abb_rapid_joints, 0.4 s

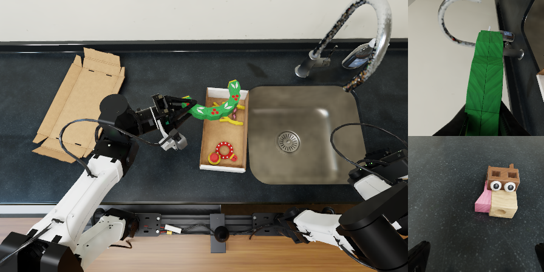R joints -56 93 30 28 16 10, 179 -605 64, 20 -82 -54, -97 -25 3, 88. L joints -13 75 39 26 54 91, 316 37 256, 38 -92 -10, -15 4 -99, 23. Camera 90 1 780, 26 1 -96, 0 -100 -1
T_ROB_R: MoveAbsJ [-56.1,93.2,30.4,28.5,16.4,9.6], vmax, fine, tool0;
T_ROB_R: g_MoveTo 88.0;
T_ROB_L: MoveAbsJ [-12.8,74.6,39.4,25.9,54.2,91.2], vmax, fine, tool0;
T_ROB_L: g_MoveTo 23.1;

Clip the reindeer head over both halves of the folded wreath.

T_ROB_R: MoveAbsJ [-57.2,97.9,32.9,32.4,20.2,12.5], vmax, fine, tool0;
T_ROB_R: g_MoveTo 88.2;
T_ROB_L: g_MoveTo 16.0;
